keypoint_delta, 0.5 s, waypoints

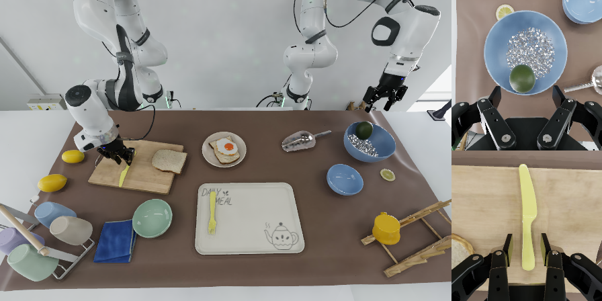R -400 733 472, 0 100 -1, -99 0 12, 39. L 615 594 638, 3 97 -23, -99 0 -11, 79. Camera 795, 1 81 59, 100 -1 0

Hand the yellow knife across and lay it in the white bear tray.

R500535498504501501495500501 L468495486523500510466501490
